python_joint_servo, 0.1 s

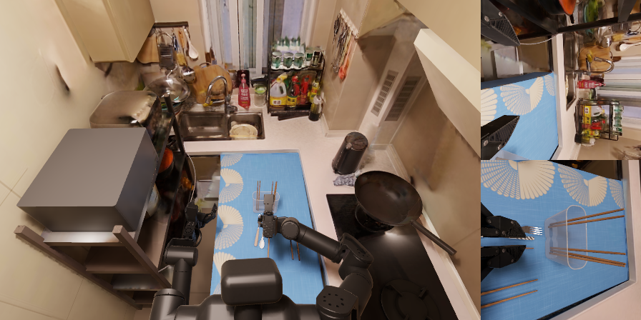R joints -52 -39 65 -109 -113 23 -80, 514 -103 144, 57 -3 -82, -7 -100 0, 14. L joints -1 9 0 -119 8 43 -6, 584 220 190, 95 -15 -28, -15 -99 1, 108. Camera -106 -5 1306, 66 3 -75, 2 -100 -3
right.servo_j([-0.913, -0.681, 1.137, -1.904, -1.975, 0.396, -1.392])
right.gripper.move(0.014)
left.servo_j([-0.023, 0.152, -0.001, -2.083, 0.148, 0.748, -0.097])
left.gripper.move(0.108)

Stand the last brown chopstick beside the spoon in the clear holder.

right.servo_j([-0.921, -0.654, 1.142, -1.793, -2.055, 0.450, -1.354])
right.gripper.move(0.016)
